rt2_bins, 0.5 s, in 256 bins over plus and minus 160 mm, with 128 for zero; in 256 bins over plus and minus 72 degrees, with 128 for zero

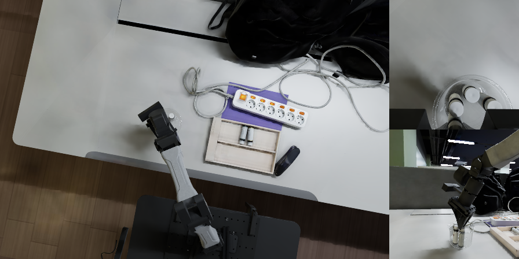R 402 268 90, 33 34 -88, 70 -72 -1, 18. Camera 326 114 1508, 7 2 -100, 18 -98 -1

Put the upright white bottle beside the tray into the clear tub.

0 128 129 128 128 128 128 136
